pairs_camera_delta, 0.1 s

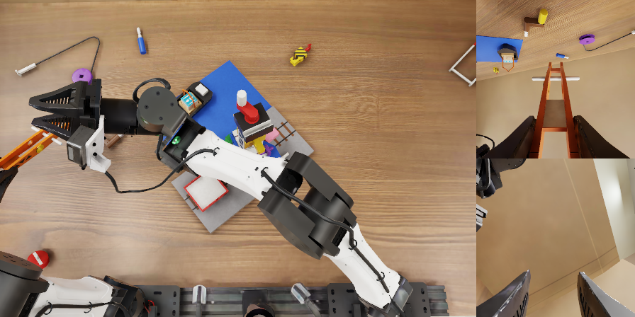R -305 -71 611, -96 -3 -29, 23 -66 -72, 38. L -429 18 728, 39 -55 74, -87 -49 10, 27. Camera 890, -1 -31 -95

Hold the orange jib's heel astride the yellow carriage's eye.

R: position x=-26 y=+23 z=+16 rotation rx=-1.5 ry=-1.7 rz=-0.3 grip=-1 | L: position x=+8 y=+22 z=-15 rotation rx=+0.2 ry=+3.3 rz=-5.9 grip=-27
